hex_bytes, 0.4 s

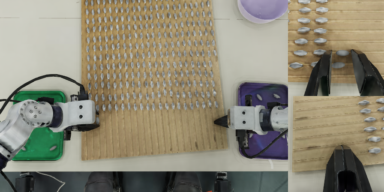R 194 704 94, -72 69 4, 3 -3 100, 0. L -109 705 100, 66 75 3, 5 0 -100, 25. Camera 721, 1 98 22, 100 -1 0

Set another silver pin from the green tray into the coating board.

800800800800800800FFF8447FF7A58137E97E7B64
